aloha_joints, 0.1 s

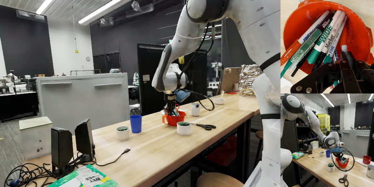R joints 32 20 -49 -130 22 157 -42, 558 -196 74, 17 -16 -97, -13 97 -19, 8. Camera -23 545 351, 76 -64 -13, -65 -76 -5
[0.567, 0.344, -0.860, -2.265, 0.391, 2.733, -0.735, 0.09]

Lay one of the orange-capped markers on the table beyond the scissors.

[0.685, 0.287, -0.985, -2.216, 0.266, 2.632, -0.626, 0.00]
